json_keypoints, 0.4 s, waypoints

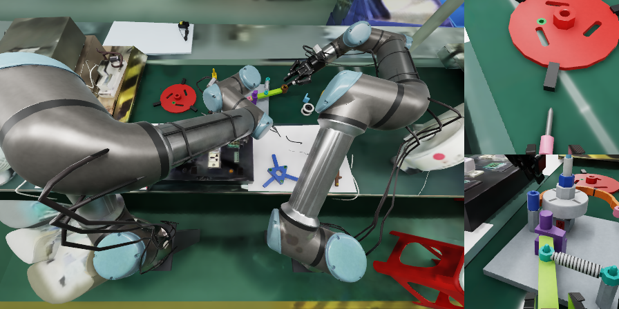R 734 -268 96, -28 79 -54, 94 33 1, 30. L 580 96 72, 22 49 -85, 90 -44 -2, 30. Camera 76 1 753, 38 0 -93, 1 -100 0
{"right": {"points": [766.6, -363.4, 160.9, 710.1, -276.5, 95.6, 757.0, -259.9, 96.1]}, "left": {"points": [553.8, 37.6, 173.9, 602.0, 85.4, 71.9, 557.5, 107.1, 73.1]}}

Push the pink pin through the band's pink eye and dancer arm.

{"right": {"points": [766.6, -363.6, 160.7, 710.3, -276.4, 95.6, 756.9, -260.0, 96.0]}, "left": {"points": [552.0, 41.5, 163.3, 600.0, 89.2, 61.1, 559.0, 117.3, 67.3]}}
